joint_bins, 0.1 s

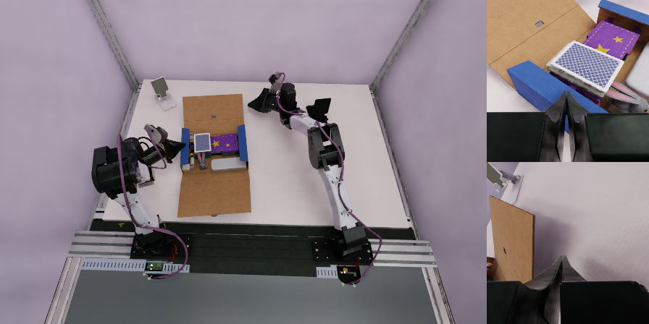R joints 18 156 121 20 -35 33, 614 14 46, 58 79 -21, 53 -56 -64, 0. L joints 19 106 27 69 66 7, 369 277 79, 68 -73 -8, -73 -69 2, 0. Camera -187 29 930, 49 1 -87, 3 -100 0

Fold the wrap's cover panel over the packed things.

128 128 129 127 128 128 0 128 128 128 128 128 128 0
